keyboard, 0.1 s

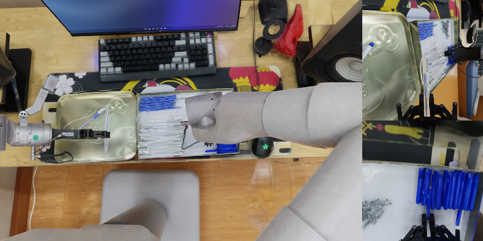R 74 758 138, 11 99 -4, 14 -5 -99, 5. L -220 681 122, 82 56 9, 57 -82 -8, 8. Camera 768, -1 97 23, 100 1 0

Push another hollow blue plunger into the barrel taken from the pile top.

R> a1 r3 x5 L> x8
